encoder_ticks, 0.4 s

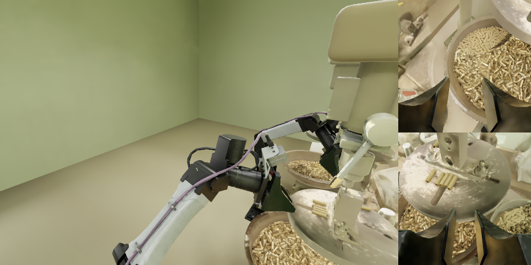R joints 76 64 98 -50 50 12, 179 -114 467, 89 41 -17, 42 -91 1, 25. L joints -3 82 114 -68 42 25, 302 200 423, 56 -71 -43, -78 -63 1, 46. Camera 215 -546 799, -55 75 -36, 80 59 0
2914,2774,3166,1475,2619,2186,25,2011,2981,3350,1270,2529,2335,46

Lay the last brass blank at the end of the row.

2914,2774,3165,1471,2617,2186,26,1941,3051,3381,1392,2647,2333,45
